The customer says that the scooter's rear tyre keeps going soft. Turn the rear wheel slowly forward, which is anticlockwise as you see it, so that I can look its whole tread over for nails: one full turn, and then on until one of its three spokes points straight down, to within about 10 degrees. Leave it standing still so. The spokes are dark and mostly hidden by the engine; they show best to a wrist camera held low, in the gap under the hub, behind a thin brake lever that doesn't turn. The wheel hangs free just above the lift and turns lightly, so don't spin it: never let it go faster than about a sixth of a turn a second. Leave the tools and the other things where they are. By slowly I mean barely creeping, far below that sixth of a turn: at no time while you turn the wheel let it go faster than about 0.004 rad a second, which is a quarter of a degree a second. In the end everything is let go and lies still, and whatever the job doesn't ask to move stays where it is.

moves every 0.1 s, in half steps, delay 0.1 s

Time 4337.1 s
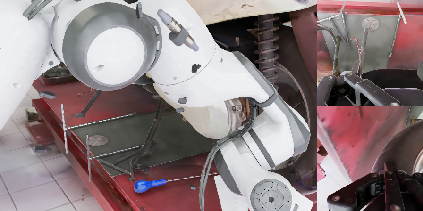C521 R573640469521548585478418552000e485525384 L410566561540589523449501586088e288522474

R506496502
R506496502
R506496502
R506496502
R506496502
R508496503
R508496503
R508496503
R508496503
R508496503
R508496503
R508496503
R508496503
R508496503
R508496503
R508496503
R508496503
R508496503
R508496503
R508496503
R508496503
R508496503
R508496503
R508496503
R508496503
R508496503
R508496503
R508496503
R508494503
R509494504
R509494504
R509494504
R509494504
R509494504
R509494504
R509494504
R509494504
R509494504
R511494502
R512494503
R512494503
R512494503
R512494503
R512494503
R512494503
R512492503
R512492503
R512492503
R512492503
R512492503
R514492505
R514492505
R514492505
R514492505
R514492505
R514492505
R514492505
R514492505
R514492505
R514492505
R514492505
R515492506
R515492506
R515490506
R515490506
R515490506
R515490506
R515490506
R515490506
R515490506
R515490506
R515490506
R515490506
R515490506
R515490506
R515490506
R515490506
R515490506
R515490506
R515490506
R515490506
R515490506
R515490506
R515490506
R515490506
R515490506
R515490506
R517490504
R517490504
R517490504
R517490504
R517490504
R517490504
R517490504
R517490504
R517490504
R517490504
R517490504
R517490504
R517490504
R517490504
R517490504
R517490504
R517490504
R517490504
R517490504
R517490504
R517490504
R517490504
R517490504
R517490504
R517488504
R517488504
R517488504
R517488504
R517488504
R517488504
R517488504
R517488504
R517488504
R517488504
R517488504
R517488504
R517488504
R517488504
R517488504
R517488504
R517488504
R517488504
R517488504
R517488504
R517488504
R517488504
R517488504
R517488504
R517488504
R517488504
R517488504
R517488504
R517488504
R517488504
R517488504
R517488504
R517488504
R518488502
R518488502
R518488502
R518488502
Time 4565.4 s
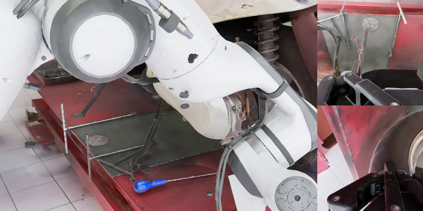C521 R578635460519549585478418553000e484522381 L410566561540589523449501586088e288522474

R522480496503506499500
R521480495504508501500
R522478493503506499500
R523478494504506498500
R523478494503506499500
R523478494504508501500
R522478493503506499500
R523478494504506498500
R522478493503506499500
R522478493504508501500
R522478493503506499500
R522478493504506498500
R522478493503506499500
R522478493504508501500
R523478494503506499500
R522478493504506498500
R522478493503506499500
R522478493504508501500
R522478493503506499500
R522478493504506498500
R522478493503506499500
R522478493504508501500
R522478493503506499500
R522478493504506498500
R522478493503506499500
R522478493504508501500
R522478493503506499500
R522478493504506498500
R522478493504506501500
R522478493504508501500
R522478493503506499500
R522478493504506498500
R522478493503506499500
R522478493504508501500
R522478493503506499500
R522478493504506498500
R522478493503506499500
R522478493504508501500
R522478493503506499500
R522478493504506498500
R522478493503506499500
R522478493504508501500
R522478493503506499500
R522478493504506498500
R522478493504506498500
R522478493504506498500
R522478493504506498500
R522478493504506498500
R522478493504506498500
R522478493504506498500
R522478493504506498500
R522478493504506498500
R522478493504506498500
R522478493504506498500
R522478493504506498500
R522478493504506498500
R522478493504506498500
R522478493504506501500
R522478493504508501500
R522478493504506501500
R522478493504506498500
R522478493503506499500
R522478493503508502500
R522478493503506499500
R522478493504506498500
R523478494503506499500
R523478494504508501500
R522478493503506499500
R523478494504506498500
R523478494503506499500
R523478494504508501500
R522478493503506499500
R523478494504506498500
R523478494503506499500
R522478493504508501500
R523478494503506499500
R523478494504506498500
R522478493503506499500
R523478494504508501500
R522478493503506499500
R522478493504506498500
R522478493503506499500
R522478493504508501500
R523478494503506499500
R522478493504506498500
R522478493503506499500
R522478493504508501500
R522478493503506499500
R522478493504506498500
R522478493503506499500
R522478493504508501500
R522478493503506499500
R522478493504506498500
R522478493503506499500
R522478493504508501500
R522478493503506499500
R522478493504506498500
R522478493503506499500
R522478493504508501500
R522478493503506499500
R522478493504506498500
R522478493503506499500
R522478493504508501500
R522478493503506499500
R522478493504506498500
R522478493504506498500
R522478493504506498500
R522478493504506498500
R522478493504506498500
R522478493504506498500
R522478493504506498500
R522478493504506498500
R522478493504506498500
R522478493504506498500
R522478493504506498500
R522478493504506498500
R522478493504506498500
R522478493504506498500
R522478493503506499500
R522478493504508501500
R522478493503506499500
R522478493504506498500
R522478493503506499500
R522478493504508501500
R522478493504506501500
R522478493504506498500
R522478493503506499500
R522478493504508501500
R522478493503506499500
R522478493504506498500
R522478493503506499500
R522478493504508501500
R522478493503506499500
R522478493504506498500
R522478493503506499500
R522478493504508501500
R522478493503506499500
R522478493504506498500
R522478493503506499500
R522478493504508501500
R522478493504506501500
R522478493504506498500
R522478493503506499500
R522478493503508502500
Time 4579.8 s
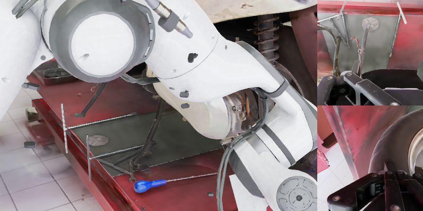C521 R578634459519549585478418553000e483522381 L410566561540589523449501586088e288522474

R523478494503506499500
R523478494504506498500
R523478494503506499500
R522478493504508501500
R522478493503506499500
R523478494504506498500
R522478493503506499500
R523478494504508501500
R523478494503506499500
R523478494504506498500
R523478494503506499500
R522478493504508501500
R523478494503506499500
R523478494504506498500
R522478493503506499500
R523478494504508501500
R523478494503506499500
R523478494504506498500
R522478493503506499500
R523478494504508501500
R523478494503506499500
R523478494504506498500
R522478493504506498500
R523478494504506498500
R523478494504506498500
R523478494504506498500
R523478494504506498500
R523478494504506498500
R523478494504506498500
R523478494504506498500
R523478494504506498500
R523478494504506498500
R523478494504506498500
R523478494504506498500
R523478494504506498500
R523478494503506499500
R522478493504508501500
R523478494503506499500
R523478494504506498500
R523478494503506499500
R523478494504508501500
R523478494503506499500
R522478493504506498500
R522478493503506499500
R523478494504508501500
R523478494504506501500
R523478494504506498500
R523478494503506499500
R523478494504508501500
R523478494503506499500
R523478494504506498500
R523478494503506499500
R522478496504508501500
R523478494503506499500
R523478494504506498500
R523478494504506501500
R523478494504508501500
R523478494504506501500
R522478496504506498500
R522478496503506499500
R522478496504508501500
R522478496503506499500
R523478494504506498500
R523478494503506499500
R522478496504508501500
R523478494503506499500
R523478494504506498500
R523478494503506499500
R523478494504508501500
R523478494503508499500
R523478494504506498500
R523478494503508499500
R523478494504508501500
R523478494503508499500
R523478494504506498500
R523478494503508499500
R523478494504508501500
R522478493503508499500
R523478494504506498500
R523478494503508499500
R523478494504508501500
R522478493503508499500
R522478493504506498500
R522478493504506498500
R522478493504506498500
R522478493504506498500
R523478494504506498500
R522478493504506498500
R522478493504506498500
R522478493504506498500
R522478493504506498500
R522478493504506498500
R522478493504506498500
R522478493504506498500
R522478493504506498500
R522478493504506498500
R522478493503508499500
R523478494504508501500
R522478493503508499500
R522478493504506498500
R522478493503508499500
R522478493504508501500
R522478493503508499500
R522478493504506498500
R522478493503508499500
R522478493504508501500
R522478493503508499500
R522478493504506498500
R522478493503508499500
R522478493504508501500
R522478493503508499500
R522478493504506498500
R522478493503508499500
R522476493504508501500
R522478493503508499500
R522478493504506498500
R522478493503506499500
R522478493504508501500
R522478493503506499500
R522478493504506498500
R522478493504506501500
R522478493504508501500
R522478493504506501500
R522478493504506498500
R522478493503506499500
R522478493503508502500
R522478493503506499500
R522478493504506498500
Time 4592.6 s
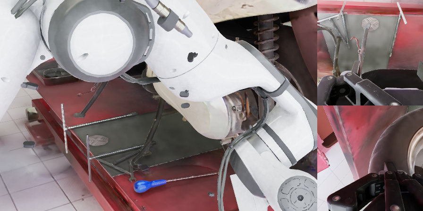C521 R578634459519549585478418553000e483522380 L410566561540589523449501586088e288522474

R523478494503506499500
R523478494504508501500
R522478493503506499500
R523478494504506498500
R523478494503506499500
R523478494504508501500
R522478493503506499500
R523478494504506498500
R522478493503506499500
R523478494504508501500
R522478493503506499500
R522478493504506498500
R523478494503506499500
R523478494504508501500
R522478493503506499500
R523478494504506498500
R523478494504506498500
R523478494504506498500
R522478493504506498500
R523478494504506498500
R523478494504506498500
R523478494504506498500
R523478494504506498500
R523478494504506498500
R523478494504506498500
R523478494504506498500
R523478494504506498500
R523478494504506498500
R523478494504506498500
R523478494503506499500
R523478494504508501500
R523478494503506499500
R523478494504506498500
R523478494503506499500
R523478494504508501500
R523478494503506499500
R523478494504506498500
R523478494503506499500
R523478494504508501500
R523478494503506499500
R523478494504506498500
R523478494504508501500
R523478494504508501500
R523478494504508501500
R523478494504506498500
R523478494503506499500
R523478494504508501500
R523478494504506501500
R523478494504506498500
R523478494503506499500
R523478494504508501500
R523478494503506499500
R523478494504506498500
R523478494503508499500
R523478494504508501500
R523478494504508501500
R523478494504506498500
R523478494503508499500
R523478494504508501500
R523478494503508499500
R523478494504506498500
R523478494503506499500
R523478494504508501500
R523478494503508499500
R523478494504506498500
R523478494504508501500
R523478494504508501500
R523478494504508501500
R523478494504506498500
R523478494503506499500
R523478494504508501500
R522478493503506499500
R523478494504506498500
R523478494503506499500
R523478494504508501500
R523478494504508501500
R523478494504506498500
R523478494504506498500
R523478494504506498500
R523478494504506498500
R523478494504506498500
R523478494504506498500
R523478494504506498500
R522478493504506498500
R523478494504506498500
R523478494504506498500
R523478494504506498500
R523478494504506498500
R523478494504506498500
R523478494504506498500
R523478494504508501500
R523478494504508501500
R523478494504508501500
R522478493504506498500
R522478493503506499500
R522478493504508501500
R522478493503506499500
R522478493504506498500
R523478494504506501500
R523478494504508501500
R523478494504506501500
R523478494504506498500
R523478494503506499500
R523478494504508501500
R523478494503506499500
R523478494504506498500
R523478494503508499500
R523478494504508501500
R523478494503508499500
R523478494504506498500
R523478494503508499500
R523478494504508501500
R523478494503508499500
R523478494504506498500
R523478494503508499500
R523478494504508501500
R523478494503508499500
R522478493504506498500
R523478494503508499500
R523478494504508501500
R522478493503508499500
R522478493504506498500
R522478493503508499500
R522478493504508501500
R522478493503508499500
R522478493504506498500
R522478493503508499500
R522478493504508501500
R522478493503508499500
R522476493504506498500
R522476493503508499500
R522476493504508501500
R522478493503506499500
R523478494504506498500
R523478494503506499500
R523478494504508501500
R523478494504506501500
R523478494504506498500
R523478494504506498500
R523478494504506498500
R523478494504506498500
R523478494504506498500
R523478494504506498500
R523478494504506498500
R523478494504506498500
R523478494504506498500
R523478494504506498500
R523478494504506498500
R523478494504506498500
R523478494504506498500
R523478494504506498500
R523478494503506499500
R523478494504508501500
R523478494503506499500
R523478494504506498500
R523478494503506499500
R522478496504508501500
R522478496504506501500
R523478494504506498500
R523478494504508501500
R522478496504508501500
R523478494504506501500
R523478494504506498500
R523478494504506501500
R522478496503508502500
R522478496503506499500
R522478496504506498500
